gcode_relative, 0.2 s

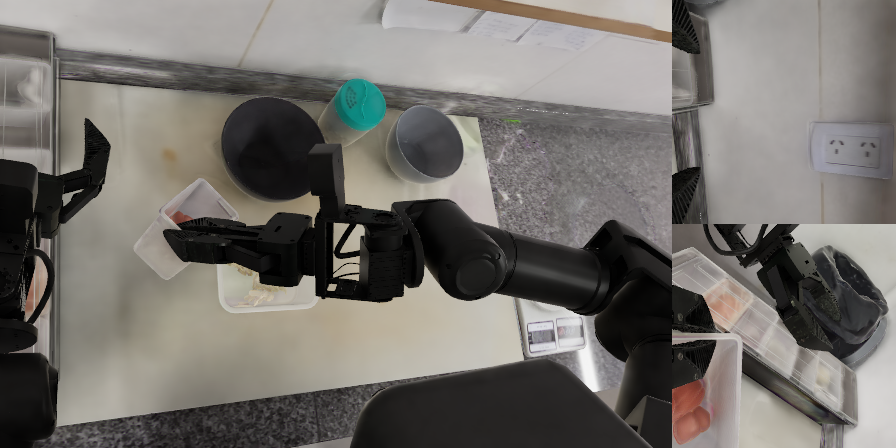R 330 83 204, 26 80 -54, 59 -58 -57, 4. L 491 223 208, 96 -14 -24, -14 -99 1, 95. Camera 153 204 894, 24 -43 -87, -12 -90 41

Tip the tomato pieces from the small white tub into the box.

T1 G91 G1 X-8.5 Y-3.7 Z6.5 A1.5 B2.2 C-6.1 S0.0
